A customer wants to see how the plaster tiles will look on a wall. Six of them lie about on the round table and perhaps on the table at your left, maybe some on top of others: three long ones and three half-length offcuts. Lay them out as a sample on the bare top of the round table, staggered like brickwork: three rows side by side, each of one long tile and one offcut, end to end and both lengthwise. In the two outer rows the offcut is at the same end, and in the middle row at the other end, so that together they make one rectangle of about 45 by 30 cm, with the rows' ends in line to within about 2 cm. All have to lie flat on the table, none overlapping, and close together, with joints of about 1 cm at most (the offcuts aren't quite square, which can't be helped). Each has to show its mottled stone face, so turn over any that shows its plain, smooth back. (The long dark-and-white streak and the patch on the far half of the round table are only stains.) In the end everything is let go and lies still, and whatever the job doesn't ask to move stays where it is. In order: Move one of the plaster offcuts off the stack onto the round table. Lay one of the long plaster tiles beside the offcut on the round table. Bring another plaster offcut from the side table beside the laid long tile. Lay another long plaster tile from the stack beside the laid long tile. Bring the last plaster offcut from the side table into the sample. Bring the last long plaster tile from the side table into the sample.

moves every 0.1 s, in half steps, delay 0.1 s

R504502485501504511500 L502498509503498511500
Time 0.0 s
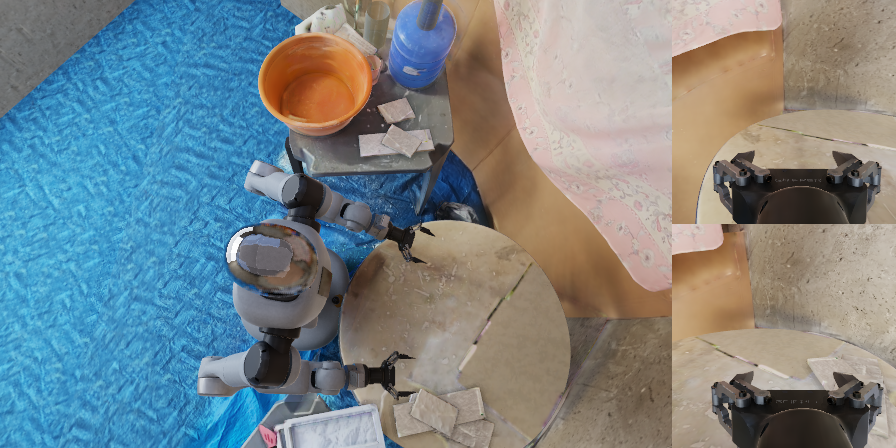C576 R570834207597525499499501400102e407813208 L588832308591526467467498406102e433811367

R511504470502506521500 L504496516506496523500
R522492446503510532500 L511476526511494532500
R526490433504514543500e599504333 L511474532515492542500e658480652
R532480426504514543500e635424202 L515462536515490542500e742402748
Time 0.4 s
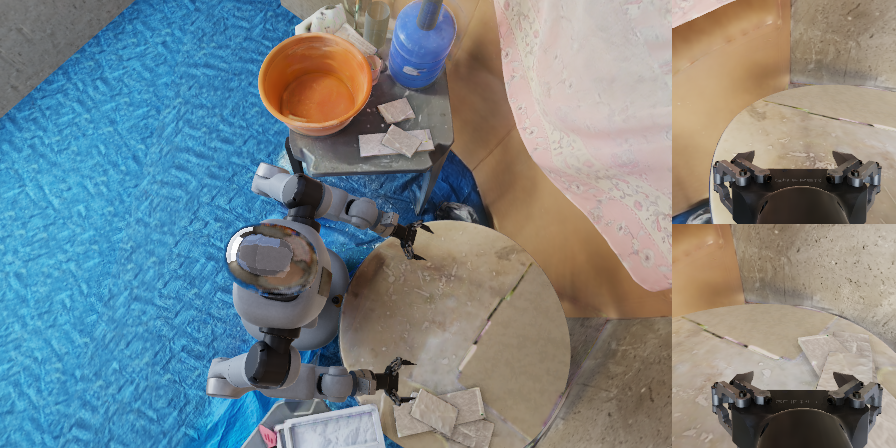C576 R571837200590544495492505400102e415816201 L588833312585545472471495404102e441813370

R528500427499510554500e665364177 L503486540522494554500e785352744
R524510411498512564500e695328211 L497494551528492567500e802326693
R520516389497516574500e710300253 L495494567534490575500e802308645
R513514379494518571500e691304312 L492496579537490573500e766312601
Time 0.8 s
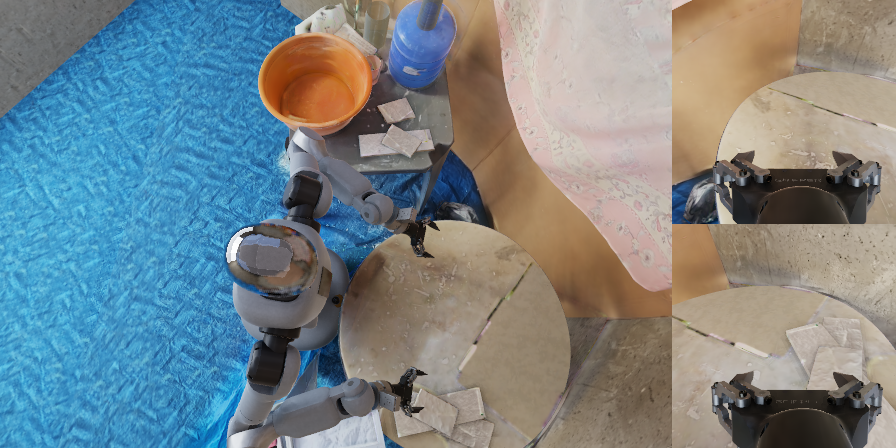C576 R577836194578563496487510401102e436804164 L591828312574561474475490404102e473802397

R507506369491520566500e663312362 L493494596539488572500e724320568
R504496378489520551500e616348411 L495490596537486559500e667350543
R507488404491516531500e573394450 L499484589531488544500e614382523
R508488450495508511500 L505484562518490524500e557430512
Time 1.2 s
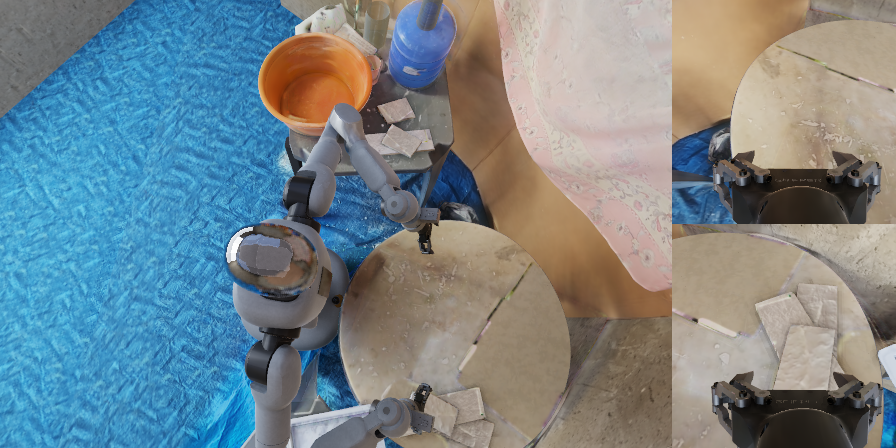C576 R579838180552585490476503403102e461781142 L589829319550585486480496402102e503783407

R501500488 L511492526507496504500
L498506501
hold
hold
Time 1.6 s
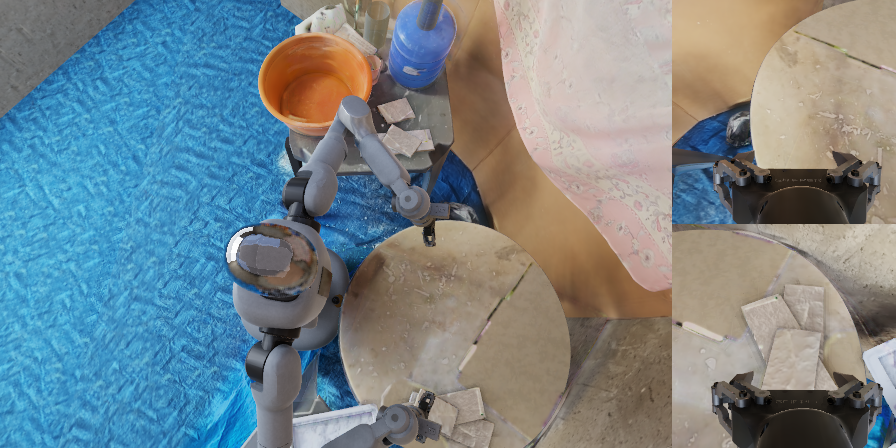C576 R580838176549586488474501403102e464776141 L590828325545589492482501402102e509773409

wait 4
R507518496502506499500 L495500526
R514538494507514498500 L487500552499502498500
R520570495513522498500 L481498592501504496500e422260559
R525588493516528496500e519528512 L474498611e427164514
R523580492511522497500e521518508 L469500633504504499500e429184467
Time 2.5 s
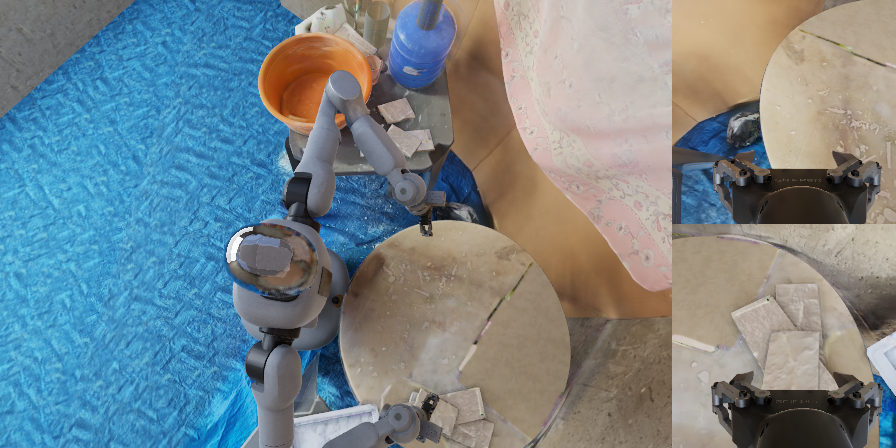C576 R584846174550586486463507407102e466779142 L588828336546588490481498402102e499747415

R521558492506512500500 L466504632504508501500e431272442
R520530495502506499500 L467504634
R516518496 L473502628502502501500
R508508502 L474502626502504499500
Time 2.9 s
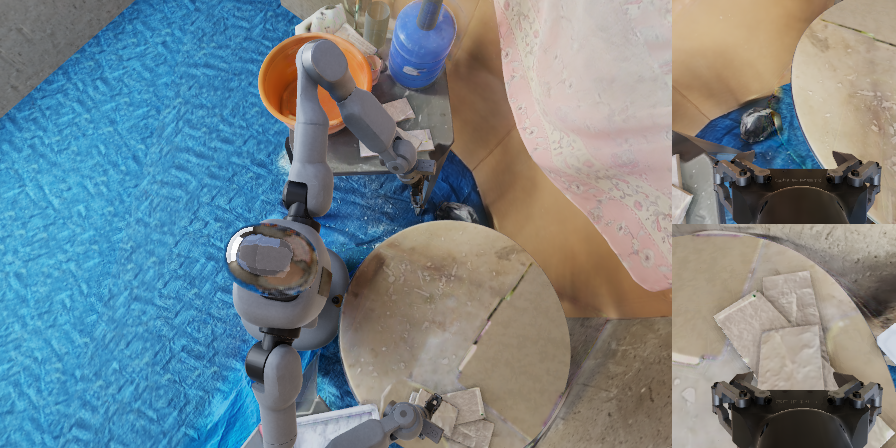C576 R587856172549586485455510411102e469782143 L582828360546588488476500403102e486704407

R503504503e507488496 L474504626501504498500
R503500505e508484494 L470508623
L468512624502502499500
L465516621502504499500
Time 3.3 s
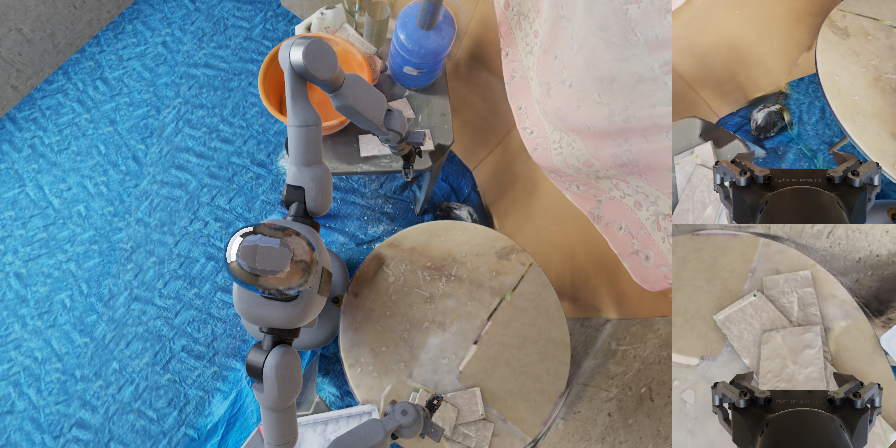C576 R588857172549586485455511411102e470781143 L576829383546588486472500404102e479695402

L462520622501504498500
L460526622501504498500
L458532621502504501500
Re506484493 L457534617502504501500
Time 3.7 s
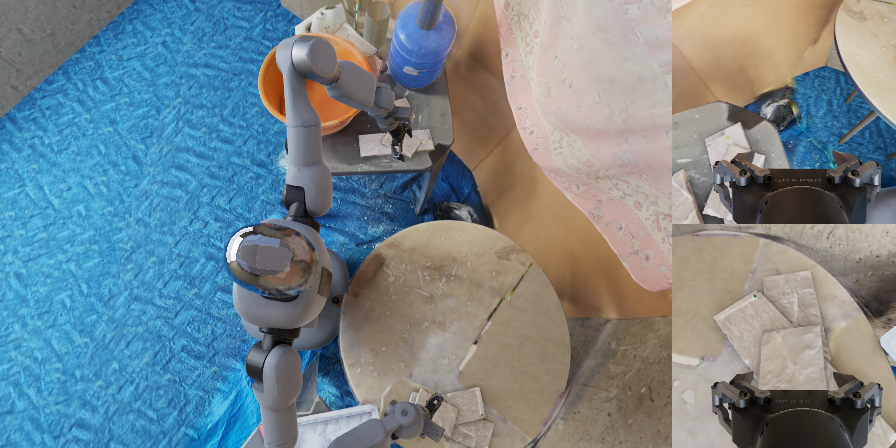C576 R588857172550586485455511411102e470781143 L568834406546587484468500405102e478695402

Re506482493 L457532619502504499500
L455532618502504499500
L454532620502504499500
L464526602
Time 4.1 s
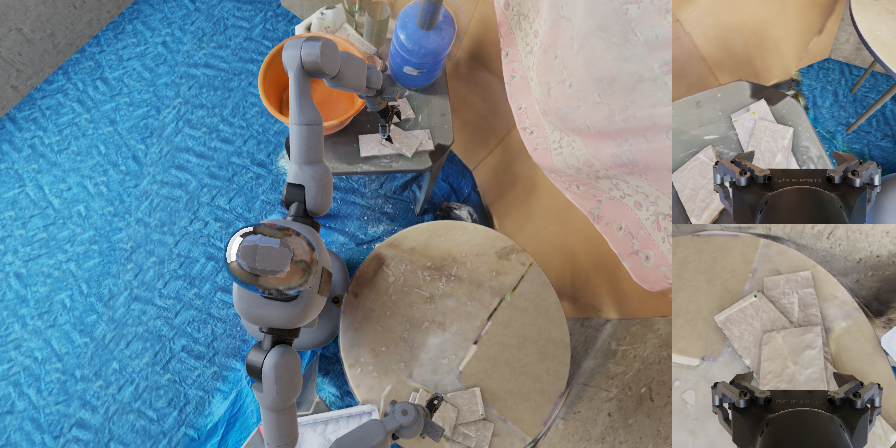C576 R588857172550586485455511411102e471779142 L559841427546587482465500406102e481702406

L468522587502502501500
L481512557
L487508544502502501500
Re504486495 L496500520
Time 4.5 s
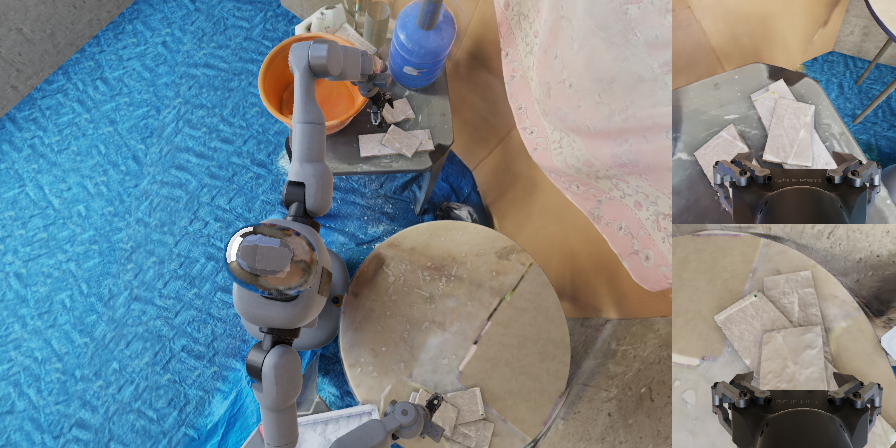C576 R588857172550586485455511411102e471779142 L553845442546587482463500407102e484708410

Re504488495 L498500506
hold
hold
hold
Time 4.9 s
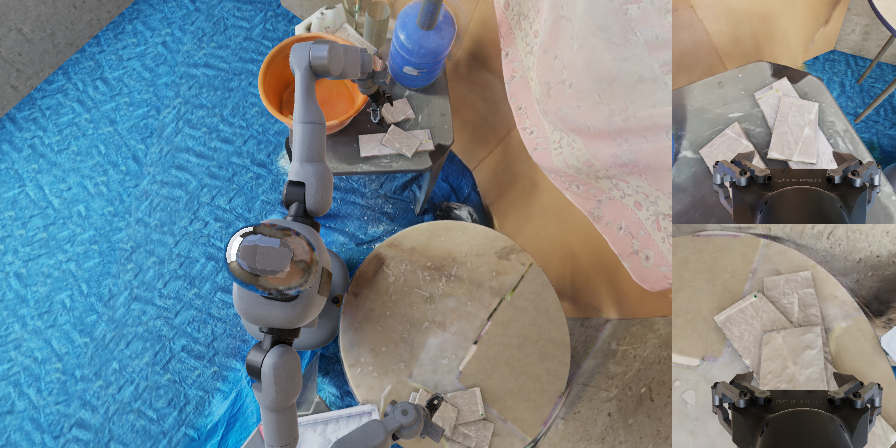C576 R588857172550586485455511411102e471778142 L553846443546587482463500407102e484709410

R500506500
R500512500
R500514500
R497516503
R497518503
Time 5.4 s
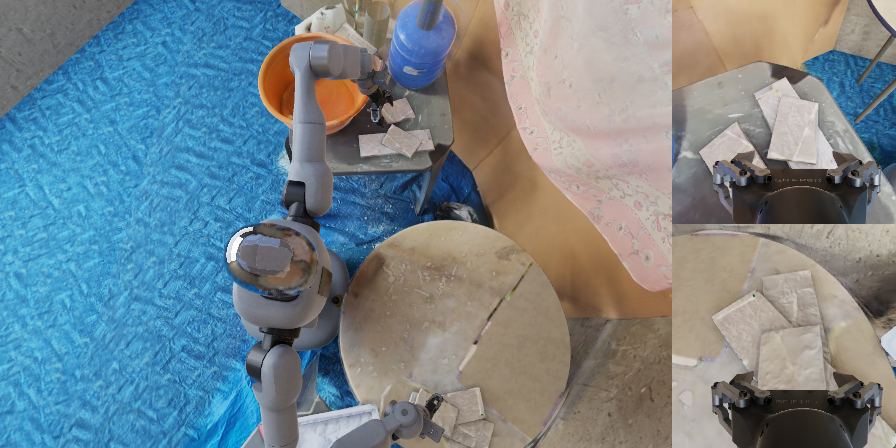C576 R588858172550585485455511411102e471778142 L553845443546587482463501407102e484709410

R497518503
R499518504
R499518504
R499516504
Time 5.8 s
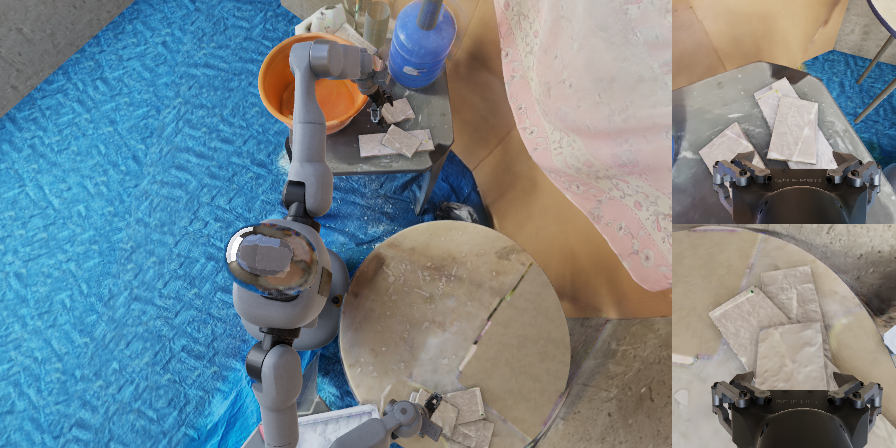C576 R588860172550585485455511411102e471779142 L553846443546587482463500407102e484709410

R502510509
R504506514e515498500
R505504512e515496500
R503504505494500505500
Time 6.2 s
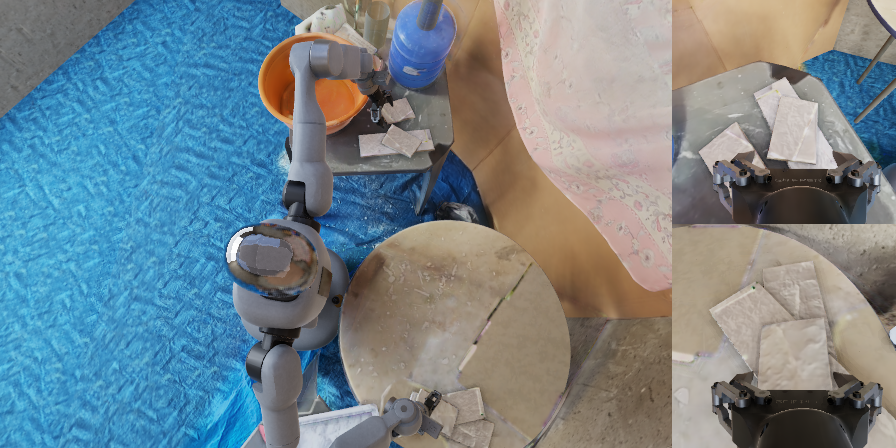C576 R588863173550586485455511411102e473780143 L553846443546587482463500407102e484709410

R501506502490500507500
R503510505488500507500
R500512500488500505500
R499512502495500503500
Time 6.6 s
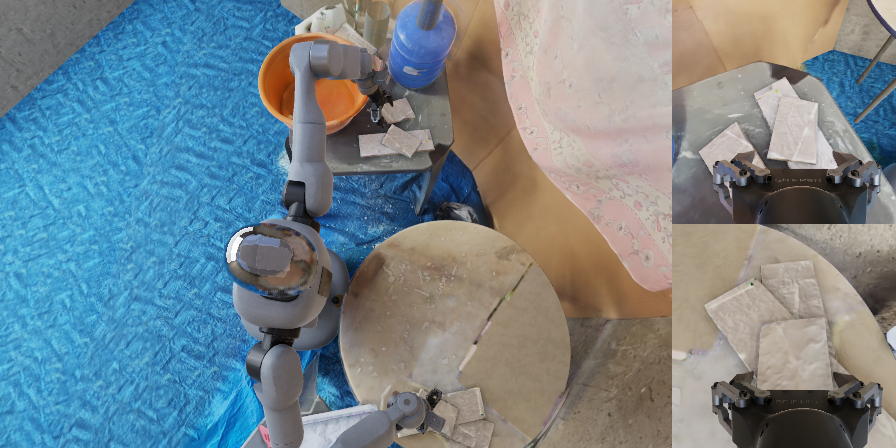C576 R588864173546586479454502411102e476781144 L553846443546587482463500407102e484709410

R499510502
R502508501
R500500500
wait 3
R500498500500500500473
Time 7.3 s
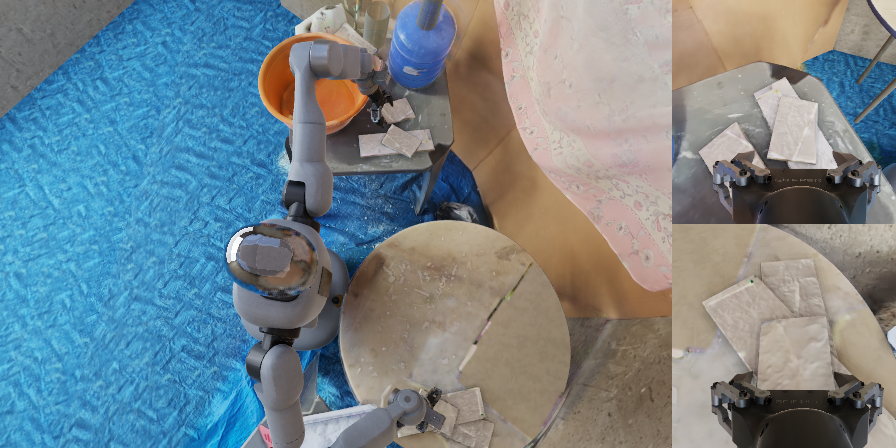C576 R589865173545586478454501411103e478782145 L553846443546587482463500407102e484709410

R500496500500500500473
R499498502500500500479
R499500502500500500482
R499478502500500500482
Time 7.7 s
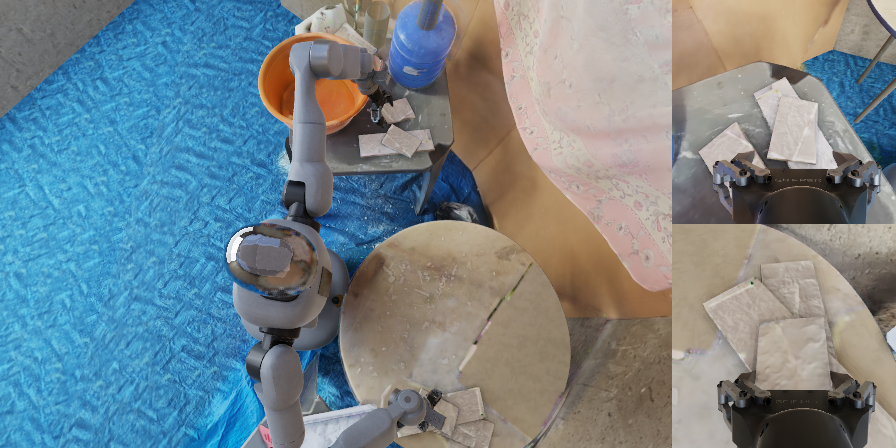C576 R589864173545586477454501411094e478782144 L553846443546587482463500407102e484709410

R499456502500500500482
R525440520500496500490
R549438539
R578460575501494496490
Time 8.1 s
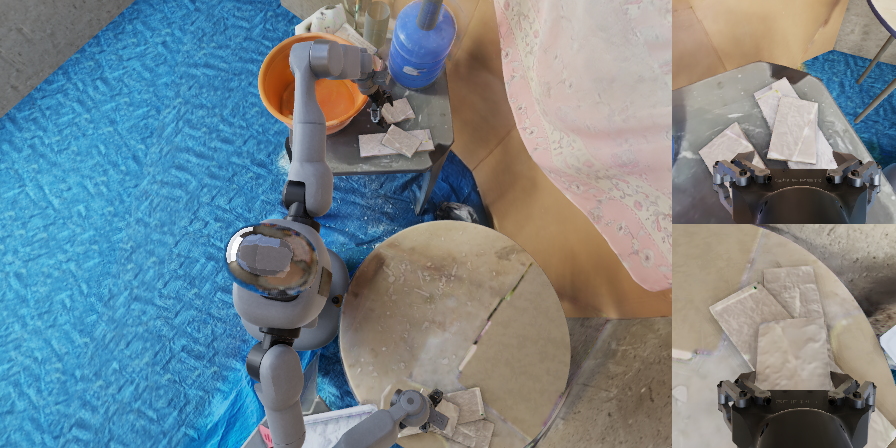C576 R590858175544587478455500411094e481781145 L553846443546587482463500407102e484709410

R593482594501490496490e599522546
R597494603501490498490e609516555
R597494597499490498490
R599494598499492498490
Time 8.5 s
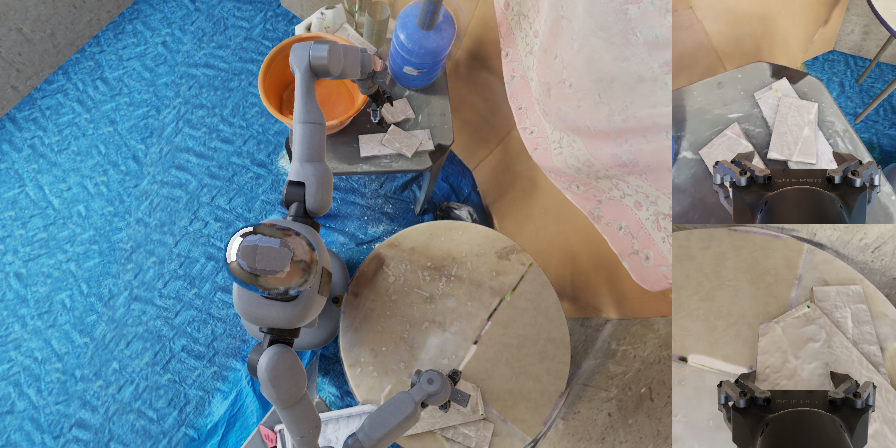C576 R607855193546587481461501408094e499785154 L553846443546587482463500407102e484709410

R597496597500492500490
R589506588500492500490e590492570
R579518577501494498490e578486567
R551534546
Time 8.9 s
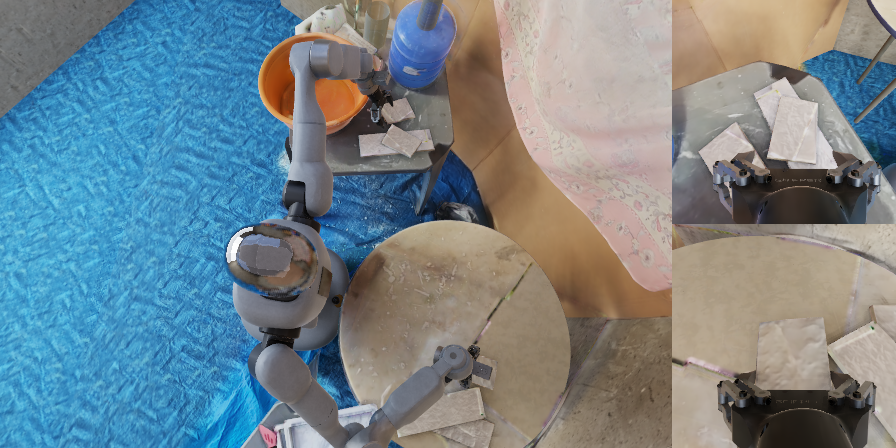C576 R624856212547587484466501406094e516787167 L553846443546587482463500407102e484709410

R530544525
R515540506
R508532509
R505514506e509492505
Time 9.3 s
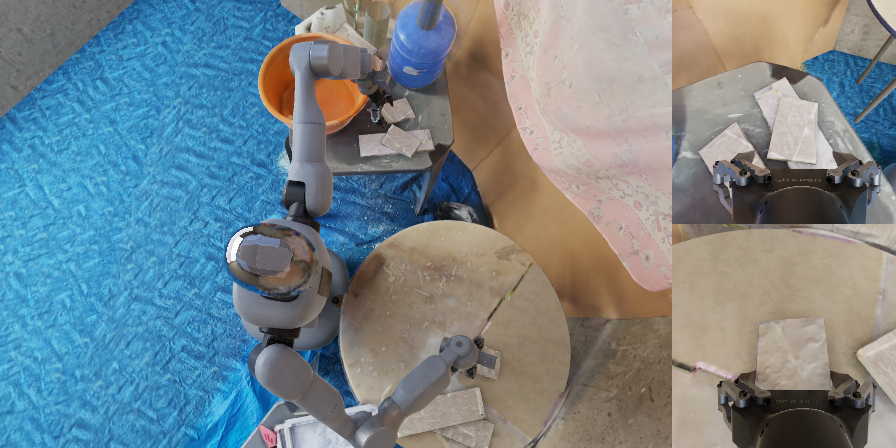C576 R630864217548587484467501406094e522787174 L553846443546587482463500407102e484709410

R503502505e508490500
R504494499
R505492497
R504494499
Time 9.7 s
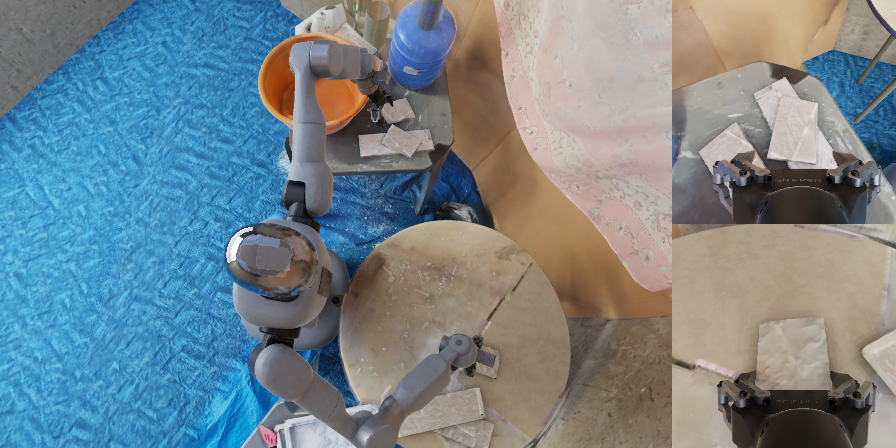C576 R630865218547587484467501406094e523787175 L553846443546587482463500407102e484709410

R504494499
R504496501
R502496501
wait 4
R500506500
R499512498
R499514498
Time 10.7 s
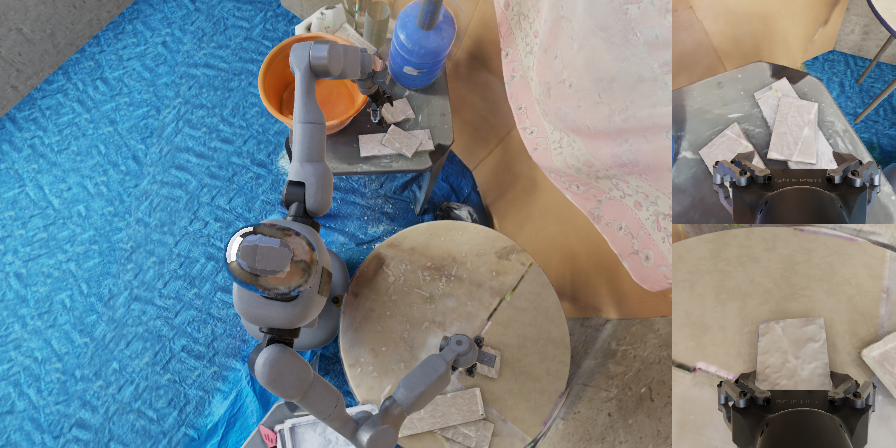C576 R630865218548586484467501406094e523787175 L553846443546587482463500407102e484709410

R496518499
R496520499
R495520503e506492502
R495520503e508490502
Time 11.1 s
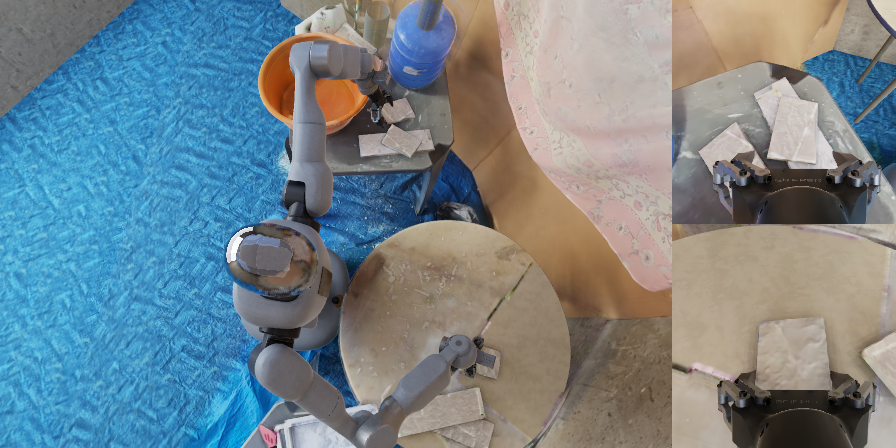C576 R630867217548586484466501406094e523787175 L553846443546587482463500407102e484709410

R498516499
R499512498
R498510501498500501514
R497508503499500502509
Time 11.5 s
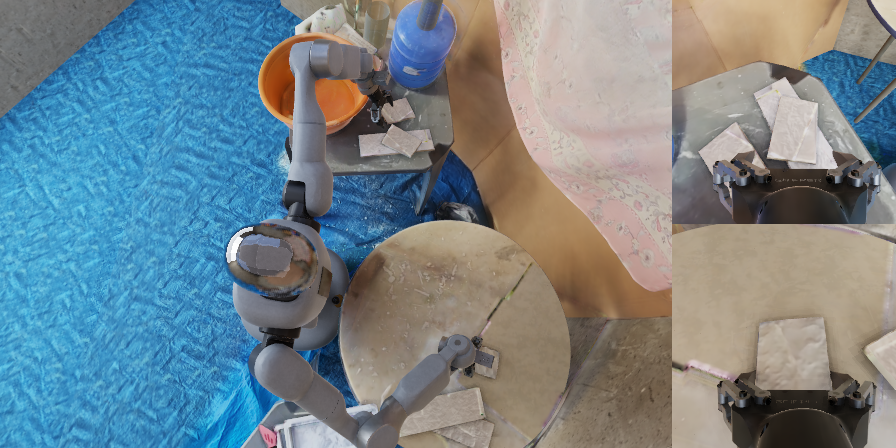C576 R630869217548586484466501406094e523786175 L553846443546587482463500407102e484709410

R497506503500500500508
R496506499
R496506499
R496508501
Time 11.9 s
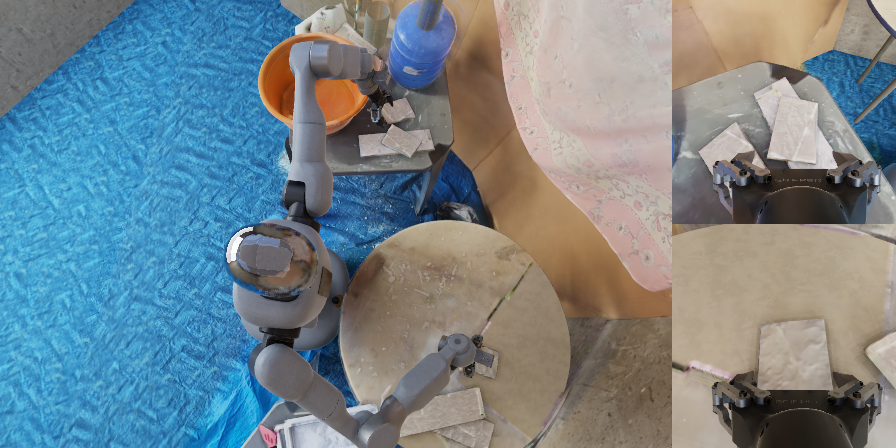C576 R631869217548586484466501406102e523786175 L553846443546587482463500407102e484709410

R496506501
R498504499
hold
hold
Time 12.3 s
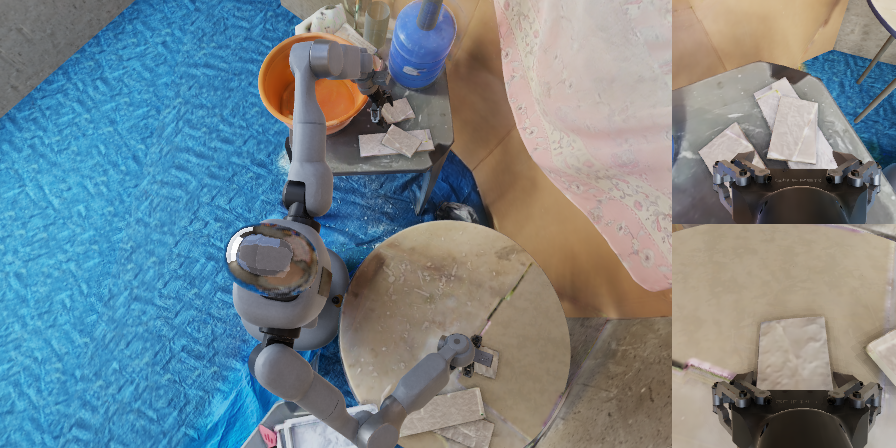C576 R630869217548586484466501406102e523786175 L553846443546587482463500407102e484709410

hold
R500482500
R500462500
R502430499
R503412497
R485428475502488499500
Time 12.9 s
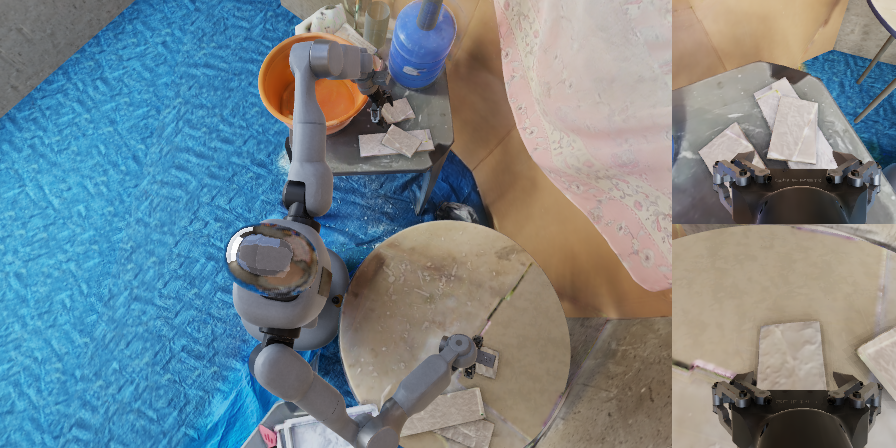C576 R629862217547587483466500406102e522783172 L553846443546587482463500407102e484709410

R464452452505478497500
R441478418504474499500
R432488413504470499500e405446399
R425496407504470499500e396436407
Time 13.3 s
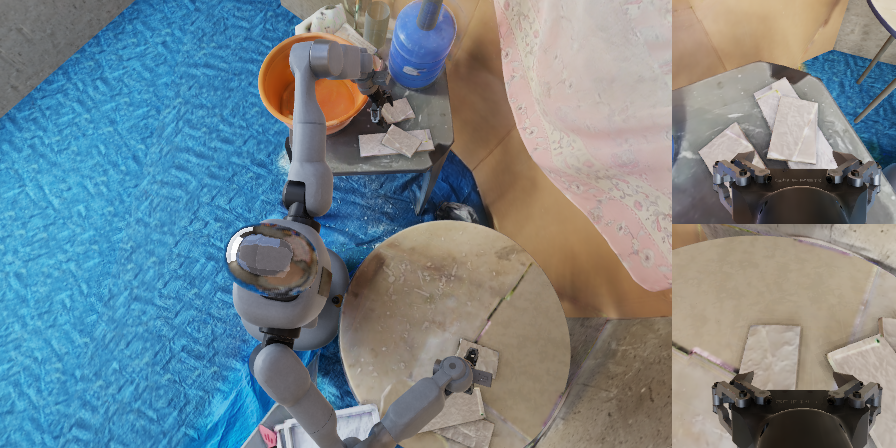C576 R621854207550587494482504402102e511777158 L553846443546587482463500407102e484709410

R422496404504468499500
R424496405506468500500
R422498402506470500500
R428502406504472501500e413444462
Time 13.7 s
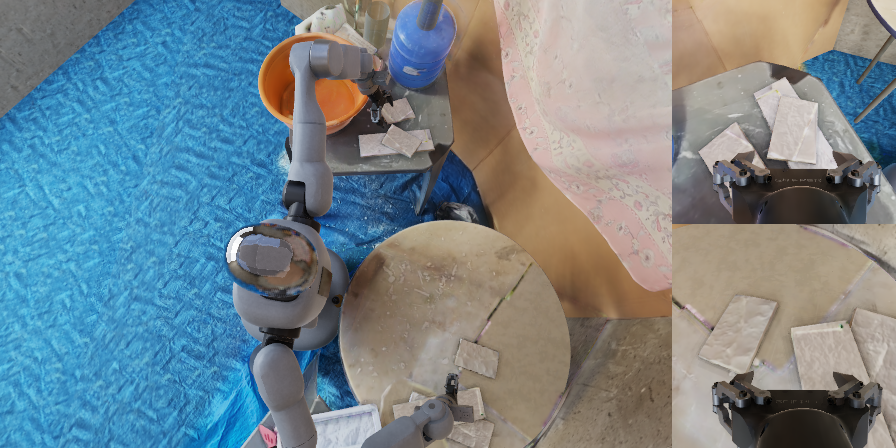C576 R606854189550586511506509401102e491766143 L553846443546587482463500407102e484709410

R430508411504474501500e429446473
R455520435502486501500
R470534452
R486530483
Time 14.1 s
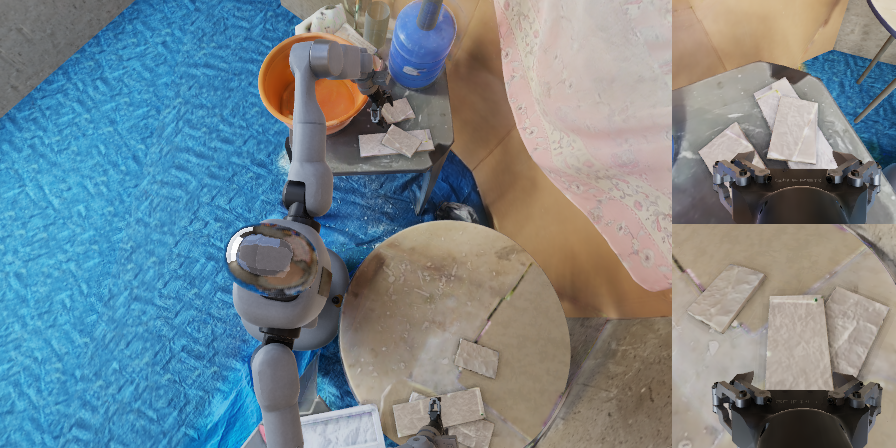C576 R594857175547586520521511403102e478759138 L553846443546587482463500407102e484709410

R489526486
R496512493e504488499
R499504498e504488499
R502496499
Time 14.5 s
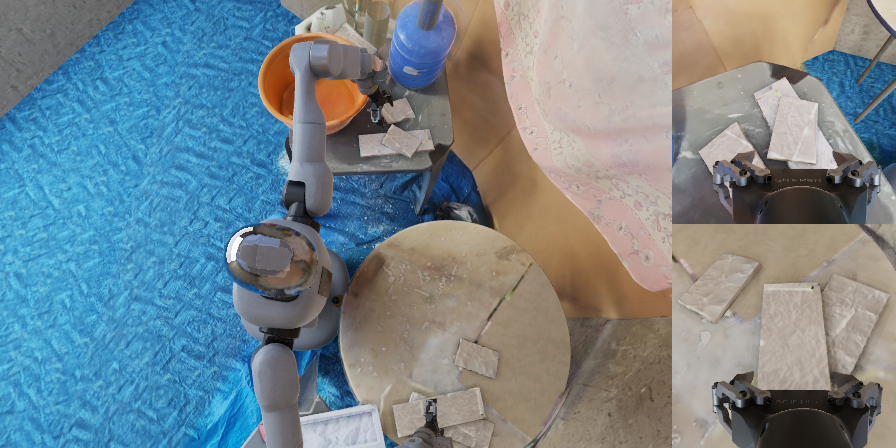C576 R592861173547586520520511403102e478758138 L553846443546587482463500407102e484709410

R506494502
R504496501
R504496501
R504496501
R504498501
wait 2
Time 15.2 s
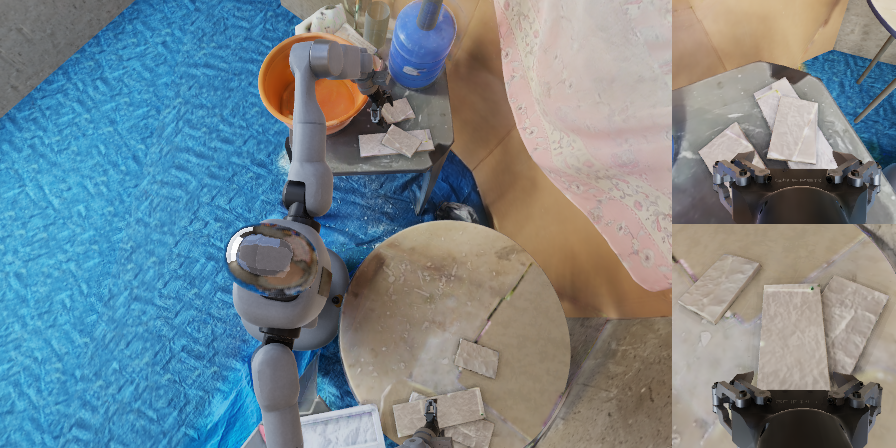C576 R592861173547586520521511403102e478758138 L553846443546587482463500407102e484709410

hold
R501504498
R499510498
R498516499
R496520501
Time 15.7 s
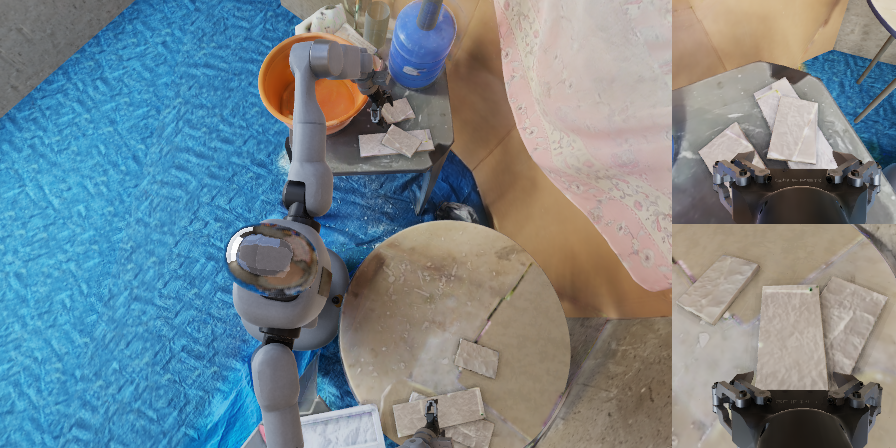C576 R593861172547586520521511403102e479758138 L553846443546587482463500407102e484709410

R496518501e510490501
R494512507e508484500
R495504511
R497500512
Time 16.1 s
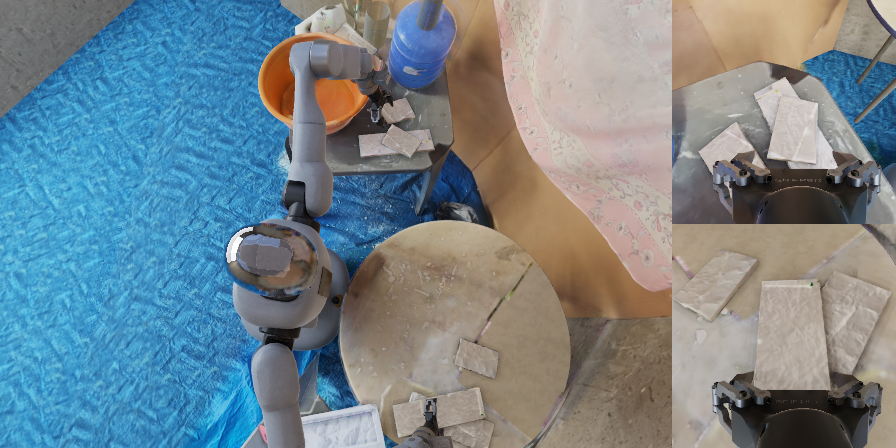C576 R593864173547586520520511403102e480757138 L553846443546587482463500407102e484709410

R495506509492500498500
R497510503487500496500
R493514508488498499500e512488501
R493518504488498499500e516488503
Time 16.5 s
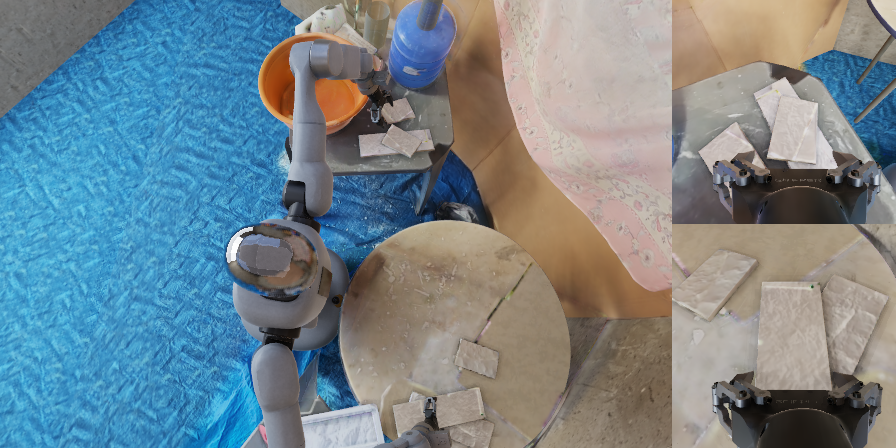C576 R593864173549586514520505402102e480756138 L553846443546587482463500407102e484709410

R497510503492498498500
R496506505
R497502503
R497502503
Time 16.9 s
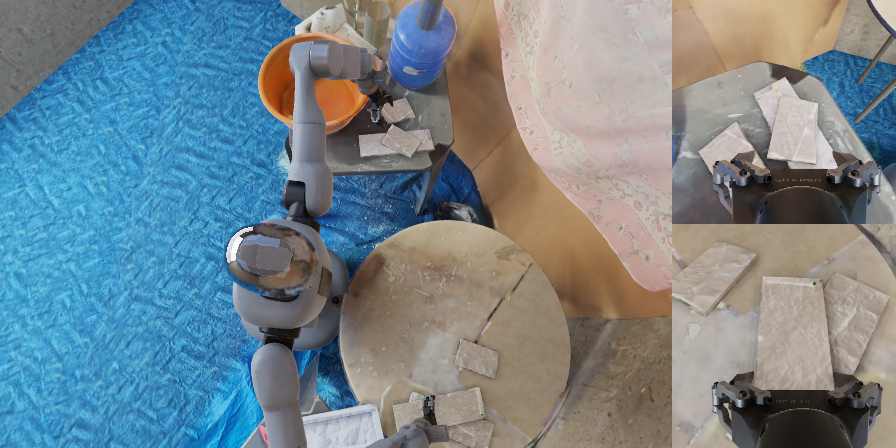C576 R593866173550586511521500402102e482755138 L553846443546587482463500407102e484709410

R497502503
R498502501
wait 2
R497502503501500502478
R497502503501500502478
R496502505501500502482
R496500505502500501482
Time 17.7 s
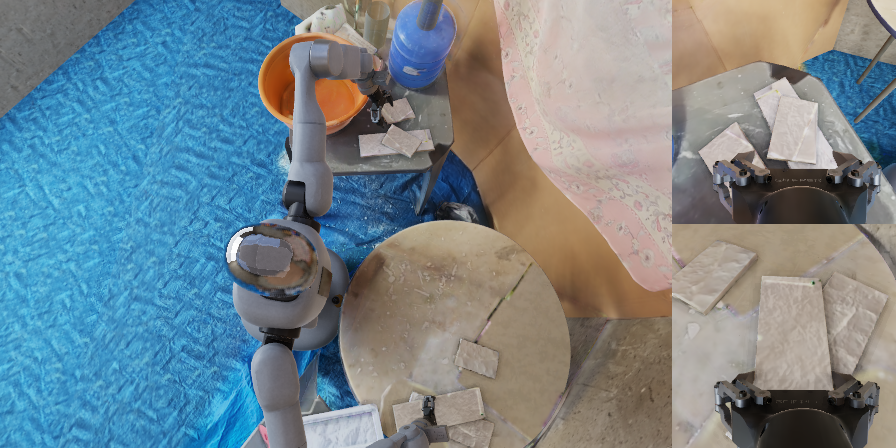C576 R592866173550586510520500402099e482755138 L553846443546587482463500407102e484709410

R498480506500500500482
R499460504e495472496
R512440516501504498490e502468499
R530430525497510495490
R542452569497516495490 L507512496501502498500
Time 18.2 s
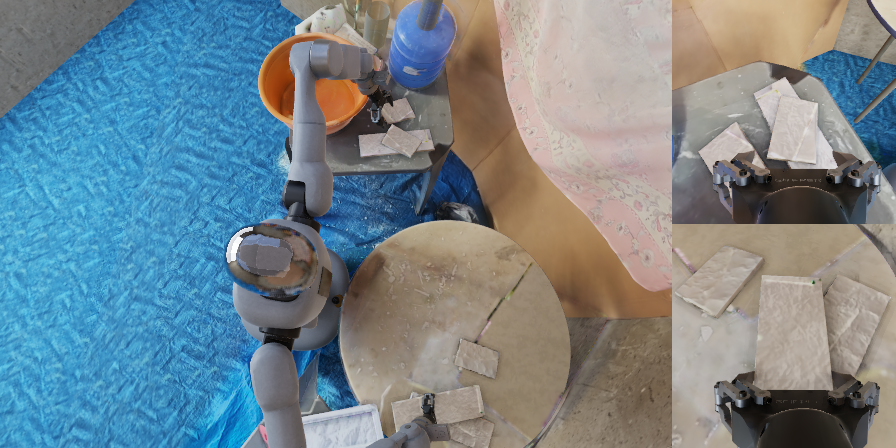C576 R591862176548587511520502402099e482751138 L553846443546587482463500407102e484709410

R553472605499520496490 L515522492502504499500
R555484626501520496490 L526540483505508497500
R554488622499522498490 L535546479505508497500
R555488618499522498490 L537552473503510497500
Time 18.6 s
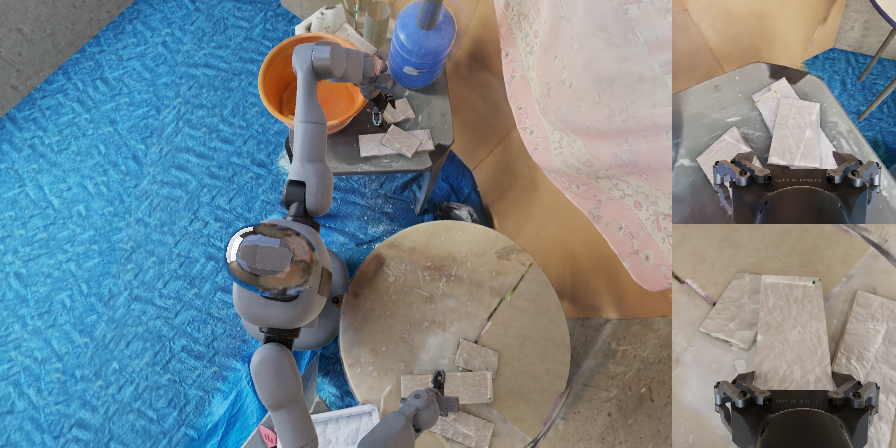C576 R599857196549587502503501400099e497754144 L556851441546587483459504409102e486712412

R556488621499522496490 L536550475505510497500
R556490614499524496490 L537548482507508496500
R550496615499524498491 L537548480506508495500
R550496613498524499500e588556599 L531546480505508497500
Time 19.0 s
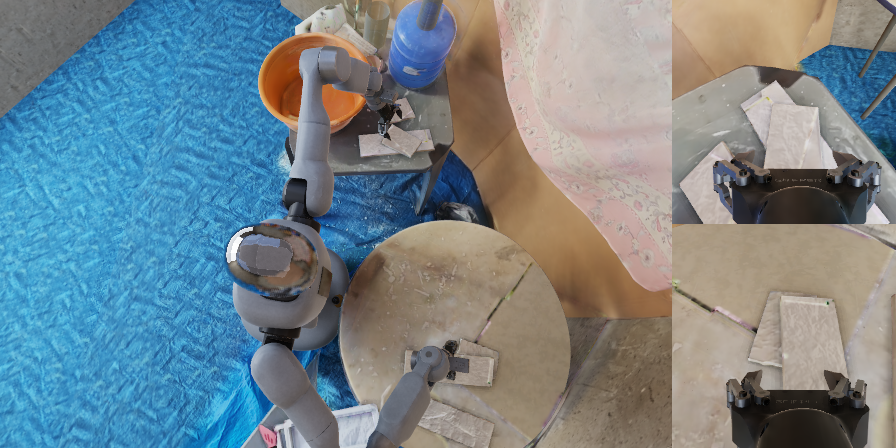C576 R608856220549587494486501401081e517760157 L563861436547587483454508412102e489720414

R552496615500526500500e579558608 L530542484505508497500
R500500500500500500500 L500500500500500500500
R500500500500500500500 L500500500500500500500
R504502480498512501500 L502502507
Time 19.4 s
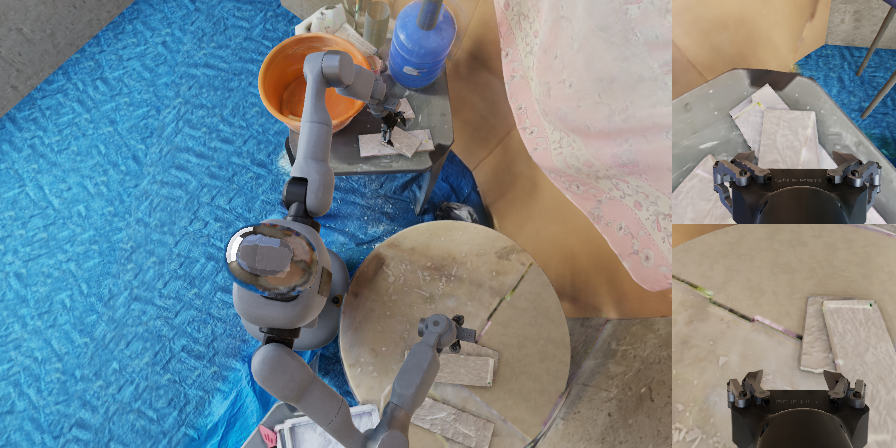C576 R613856235549587490479501402080e528767170 L566866434547586483451510414102e492724415

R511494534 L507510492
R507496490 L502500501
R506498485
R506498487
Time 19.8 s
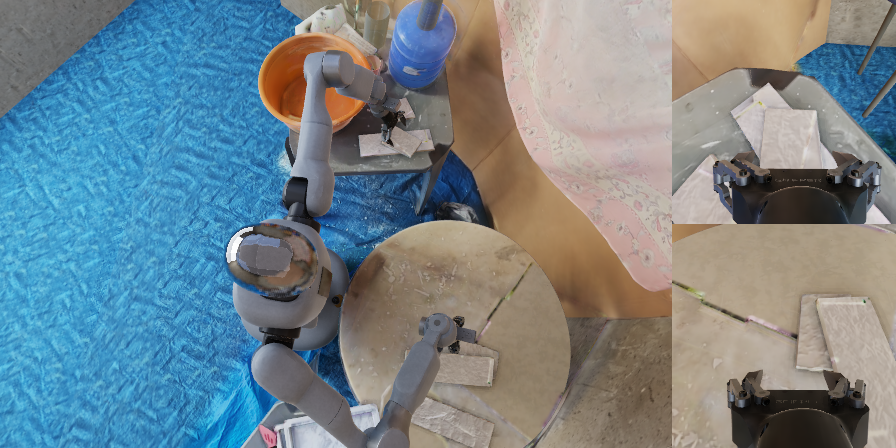C576 R613856237548587490477501403080e529768171 L567867433547586482450510414102e492725415

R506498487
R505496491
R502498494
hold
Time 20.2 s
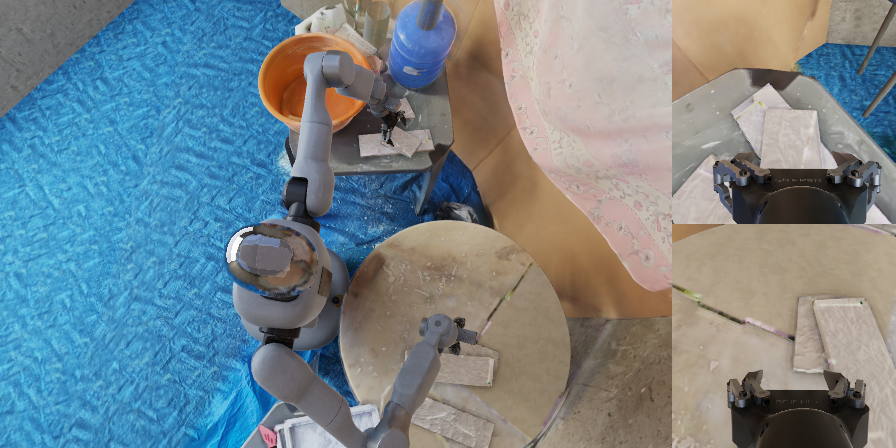C576 R614856236548587489476501403080e528768170 L567867433547586483450510414102e492725415

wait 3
R492498479498496499506
R485498460499490498506
R472500431499484496515
R462500416499480496512
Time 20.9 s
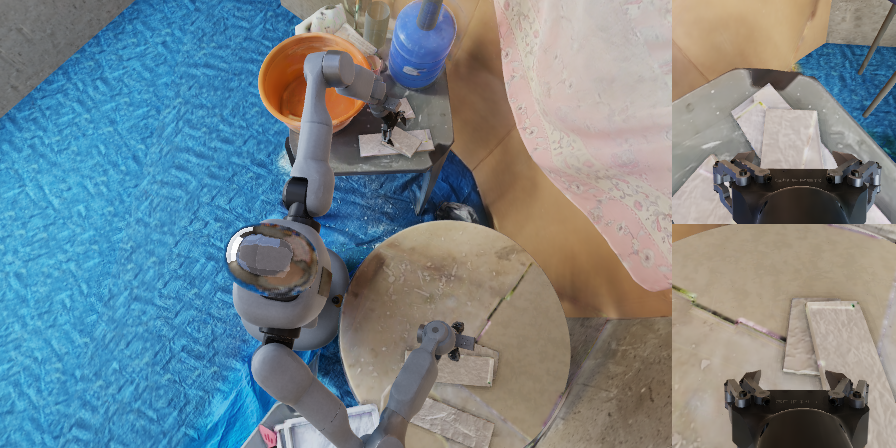C576 R613856232550586490479501402084e526767167 L567867434547586483450510414102e492725415

R457506412497482497514
R460512422499486498508e422498440
R469518443500492500505e441508460
R476524455
